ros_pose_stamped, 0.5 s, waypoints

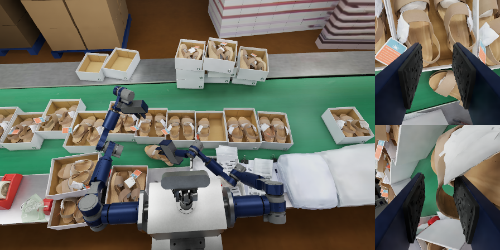R 426 156 124, 44 64 -63, -49 -42 -77, 27. L 606 255 256, 17 -21 -96, -15 -97 18, 28. Camera -175 10 1300, 56 -3 -83, -5 -100 1
right_pose: {position: {x: 0.4264, y: 0.1556, z: 0.1240}, orientation: {x: -0.838, y: 0.336, z: -0.091, w: 0.420}}
right_gripper: {position: 0.0272}
left_pose: {position: {x: 0.6060, y: 0.2547, z: 0.2564}, orientation: {x: 0.989, y: -0.067, z: 0.094, w: 0.098}}
left_gripper: {position: 0.0282}

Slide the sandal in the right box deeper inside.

right_pose: {position: {x: 0.4094, y: 0.1287, z: 0.1860}, orientation: {x: -0.839, y: 0.336, z: -0.091, w: 0.419}}
right_gripper: {position: 0.0274}
left_pose: {position: {x: 0.6063, y: 0.2545, z: 0.2566}, orientation: {x: 0.988, y: -0.067, z: 0.094, w: 0.098}}
left_gripper: {position: 0.0274}
